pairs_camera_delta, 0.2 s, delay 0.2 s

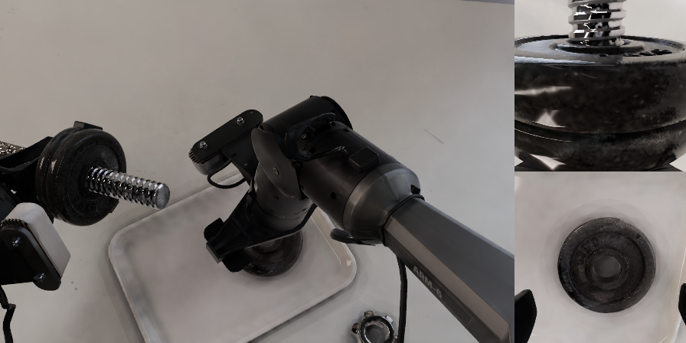R 14 61 621, -9 38 92, 79 -53 30, 99. L -204 -11 556, 43 -65 62, 16 73 66, 23. Camera 647, 0 -48 -88

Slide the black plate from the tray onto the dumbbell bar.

R: position x=-2 y=+4 z=+17 rotation rx=-2.1 ry=+1.7 rz=-0.3 grip=+1 | L: position x=+2 y=-4 z=-6 rotation rx=+1.9 ry=+1.2 rz=+0.0 grip=-23
